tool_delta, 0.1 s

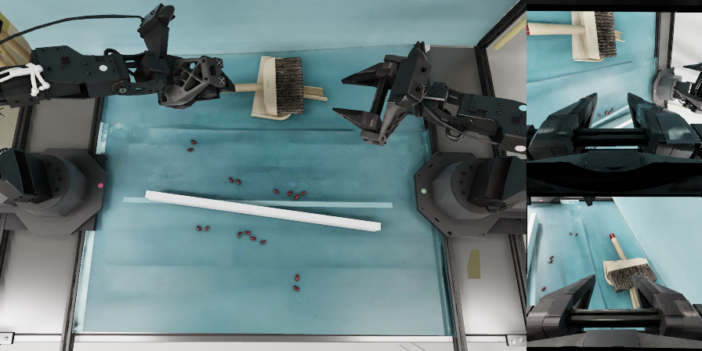R 165 568 305, -82 43 37, 30 -21 93, 53. L -65 589 325, 68 68 27, 72 -69 -6, 43. Camera 795, 3 97 25, 100 -3 0

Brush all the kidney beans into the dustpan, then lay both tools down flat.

R497520514497493500499 L521505517509501479499
